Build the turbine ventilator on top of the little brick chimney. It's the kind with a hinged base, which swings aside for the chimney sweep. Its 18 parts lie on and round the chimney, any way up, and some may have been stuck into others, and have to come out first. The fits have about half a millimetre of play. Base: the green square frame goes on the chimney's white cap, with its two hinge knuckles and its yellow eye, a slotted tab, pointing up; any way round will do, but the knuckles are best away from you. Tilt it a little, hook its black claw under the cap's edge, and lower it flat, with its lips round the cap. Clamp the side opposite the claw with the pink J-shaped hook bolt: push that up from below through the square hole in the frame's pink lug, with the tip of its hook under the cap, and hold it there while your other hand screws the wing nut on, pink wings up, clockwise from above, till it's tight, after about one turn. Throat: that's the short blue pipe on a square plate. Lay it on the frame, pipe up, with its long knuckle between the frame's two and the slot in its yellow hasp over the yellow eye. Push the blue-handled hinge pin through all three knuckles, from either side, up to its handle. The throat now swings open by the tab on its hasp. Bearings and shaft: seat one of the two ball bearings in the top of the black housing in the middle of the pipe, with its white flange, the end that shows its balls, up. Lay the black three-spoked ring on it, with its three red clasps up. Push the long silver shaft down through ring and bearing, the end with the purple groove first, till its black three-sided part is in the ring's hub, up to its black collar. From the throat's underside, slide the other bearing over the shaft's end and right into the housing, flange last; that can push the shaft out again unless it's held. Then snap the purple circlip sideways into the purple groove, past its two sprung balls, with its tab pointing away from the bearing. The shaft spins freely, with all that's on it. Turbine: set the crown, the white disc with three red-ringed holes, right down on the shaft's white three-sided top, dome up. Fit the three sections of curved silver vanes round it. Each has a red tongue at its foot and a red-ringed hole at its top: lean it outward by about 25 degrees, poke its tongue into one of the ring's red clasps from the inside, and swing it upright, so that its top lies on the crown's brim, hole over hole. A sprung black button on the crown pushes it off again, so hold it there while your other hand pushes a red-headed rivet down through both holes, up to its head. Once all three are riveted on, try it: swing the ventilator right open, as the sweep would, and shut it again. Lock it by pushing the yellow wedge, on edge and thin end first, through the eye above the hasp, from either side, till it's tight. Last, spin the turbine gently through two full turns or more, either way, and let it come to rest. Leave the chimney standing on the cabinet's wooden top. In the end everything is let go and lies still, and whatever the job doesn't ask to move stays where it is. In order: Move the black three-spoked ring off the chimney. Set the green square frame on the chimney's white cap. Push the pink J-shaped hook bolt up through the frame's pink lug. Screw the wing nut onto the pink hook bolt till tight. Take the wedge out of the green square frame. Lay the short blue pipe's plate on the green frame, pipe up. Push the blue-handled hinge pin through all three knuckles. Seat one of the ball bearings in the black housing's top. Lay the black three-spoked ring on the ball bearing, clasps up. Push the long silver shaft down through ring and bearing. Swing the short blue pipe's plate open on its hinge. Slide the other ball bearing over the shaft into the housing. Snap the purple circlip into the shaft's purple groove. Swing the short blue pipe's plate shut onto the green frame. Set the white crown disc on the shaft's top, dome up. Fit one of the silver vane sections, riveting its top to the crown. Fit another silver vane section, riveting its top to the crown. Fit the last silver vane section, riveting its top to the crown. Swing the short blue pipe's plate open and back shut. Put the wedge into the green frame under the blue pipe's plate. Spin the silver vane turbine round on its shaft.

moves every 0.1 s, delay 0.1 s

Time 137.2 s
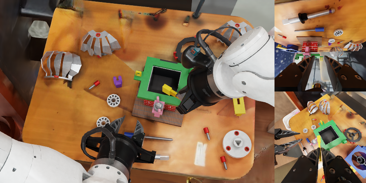C567 R523694328459590517565515575006e605600277 L497705321520555581403499525030e428616288

R511507490501492501495
R510506491502492501495
R509505494502495500495
R508506493501495500495
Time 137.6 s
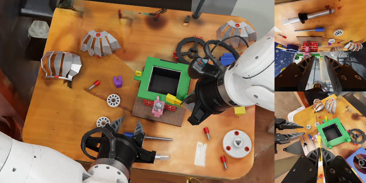C567 R526697324455588514555515582006e607600274 L497705321520555581403499525030e428616287

R508506493502493501495 Le495502497
R510508493502492501495 Le495502497
R511509493502492501495
R509507495501495501495
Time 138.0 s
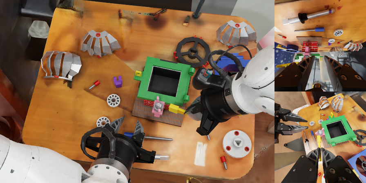C567 R528700320452587510545514588006e609599273 L497705321520555581403499525030e427617287

R509508496501495501495
R509509495502493501495
R511512493502493500495
R510512493502493501495
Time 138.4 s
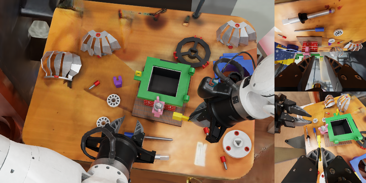C567 R530703317449586507535513593006e609599272 L497705321520555581403499525030e427617287

R508510495501495501495
R508511495501495500495
R507512495501493501495
R508513494501492501495
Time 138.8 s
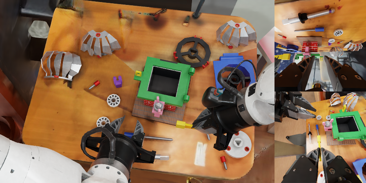C567 R532707315446584503525512596006e609600272 L497705321520555581403499525030e427617287

R509514495502493501495
R507512495501494501495
R507513496501494500495
R506513498502494500495
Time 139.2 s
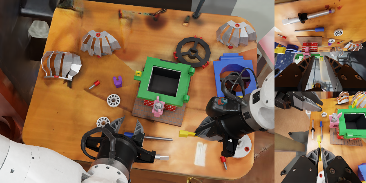C567 R534712312444583498512510599006e608602273 L497705321520555581403499525030e427617287

R506513496501494501495
R505512497501495501495
R505511498501496500495
R505510498501496500495
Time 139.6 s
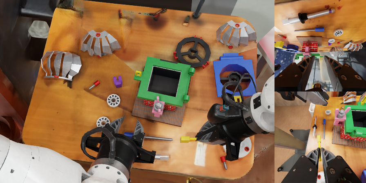C567 R535716311443582495504509599006e606604274 L497705321520555581403499525030e427617287

R504507499501497500495
R504507499501497500495
R503507499501497500495
R504508499500498500495 Le496502497
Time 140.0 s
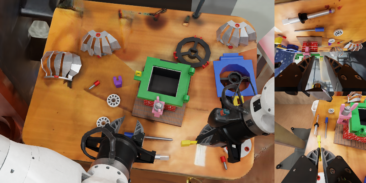C567 R536719310443582492498508600006e604606276 L497705321520555581403499525030e427617287

R503507500500498500495 Le495502497
R503507500501498500495
R503506500501498500495
R504505500501498500495
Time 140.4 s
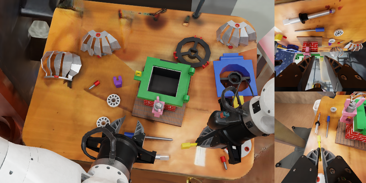C567 R536721309443582491495508600006e603607276 L497705321520555581403499525030e426618286

R503504501
R503505500500499500495
R502505500500498500495
R503505500501498500496
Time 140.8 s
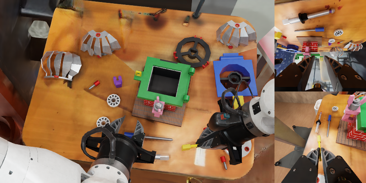C567 R536723309443581489491507599006e602608277 L497705321520555581403499525030e426618286

R503505500
R503505500501499500495
R503505501
R503505501501498500495
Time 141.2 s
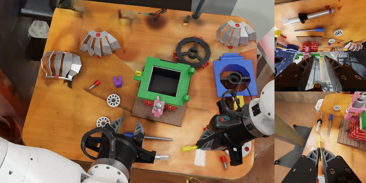C567 R537724309442581488489506599006e601609277 L497705321520555581403499525030e426618286

R503505500
R502504500
R503502500
R502501501
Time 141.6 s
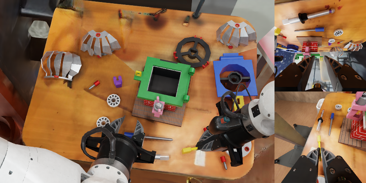C567 R537726308443581487487506599006e601610278 L497705321520555581403499525030e426618286

R502501502
R502500502
R502500501
R502500501
R502500501
R502500501
R502500501
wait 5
R501507502499499504496
R502514503498500508496
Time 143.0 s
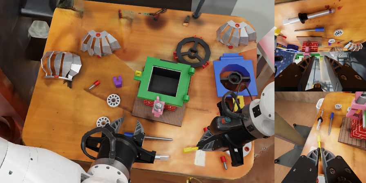C567 R537726309440579487486505599005e600611278 L497705321520555581403499525030e426618286

R504515502499501504496
R504511500
R500504501
hold
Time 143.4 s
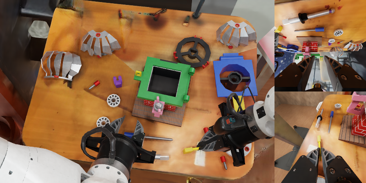C567 R538730309438577487487506599005e598615278 L497705321520555581403499525030e426618286

R499500500500500500514
R499500500500500500512
R499500500500500501508
hold
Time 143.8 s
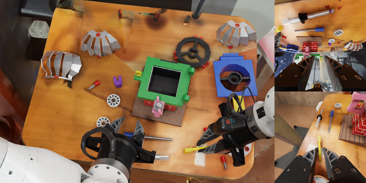C567 R538730309437577487486506599016e598615278 L497705321520555581403499525030e426618286

hold
hold
R503496500
R507491501
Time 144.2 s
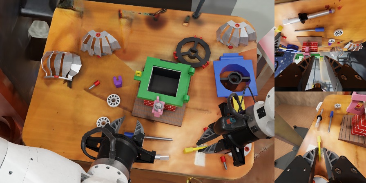C567 R538730309437577487486506599017e599614278 L497705321520555581403499525030e426618286

R513480508500501497500
R517473513501501494500
R516469523502501490535
R515469529503501486535
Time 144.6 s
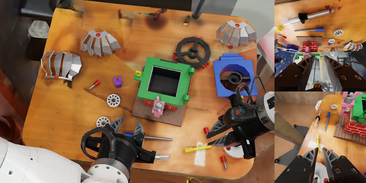C567 R546721314444582488489507599031e602607278 L497705321520555581403499525030e426618286

R512474533503501487521
R512481532503501488500
R511487528502501489500
R512491530502501488500
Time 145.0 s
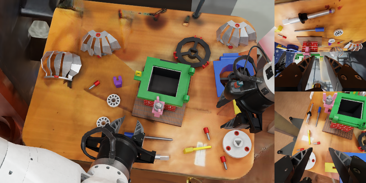C567 R550713326460591492492505600051e600599281 L497705321520555581403499525030e426618286

R513494533503501487500
R512495531503501488500e485499511
R513498530502501488500e483503512
R511502528502501489500
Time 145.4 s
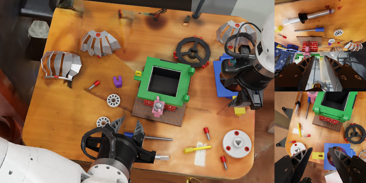C567 R556711339478597495494504600051e594598286 L497705321520555581403499525030e426618286

R509503524502501490500
R508503515501501493500
R507504511501501494500
R507506510501501494500
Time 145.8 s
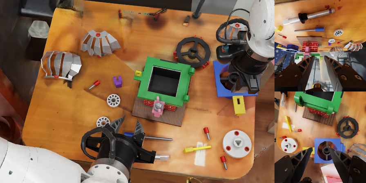C567 R559712347488599498496502600051e587600290 L497705321520555581403499525030e426618286

R505505509501501494500
R505504507501501495500
R504503506500500496500
R504504505500500497500
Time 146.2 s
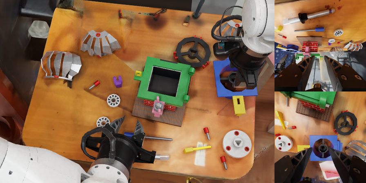C567 R560713350495600499497501600051e583601292 L497705321520555581403499525030e426618286

R503503505500500497500
R504503504500500497500
R503503505501501497500
R504503503500501497500
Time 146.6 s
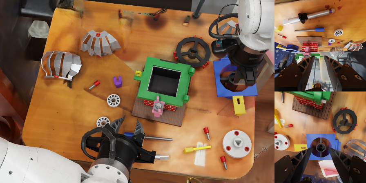C567 R561714352499600499498501600051e580602293 L497705321520555581403499525030e426618286

R502501501
R501500500
R501500500
hold
